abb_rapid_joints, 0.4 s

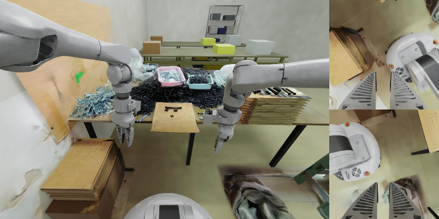R joints 28 -55 -110 -112 45 -71 43, 324 -239 88, 0 0 -100, 94 -34 0, 31. L joints -39 25 129 -70 -129 78 9, 344 211 116, -13 8 -99, -52 -85 0, 38. Base. Camera -115 23 614, 83 -1 -55, -1 -100 0
T_ROB_R: MoveAbsJ [28.2,-54.6,-109.6,-112.0,45.3,-70.9,42.7], vmax, fine, tool0;
T_ROB_R: g_MoveTo 30.8;
T_ROB_L: MoveAbsJ [-39.3,24.9,128.9,-69.7,-128.5,77.8,9.3], vmax, fine, tool0;
T_ROB_L: g_MoveTo 38.2;
Set_base [0.0,0.0,0.0];

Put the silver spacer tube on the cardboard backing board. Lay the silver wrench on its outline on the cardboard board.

T_ROB_R: g_MoveTo 32.5;
T_ROB_L: g_MoveTo 39.4;
Set_base [19.3,-2.2,0.0];
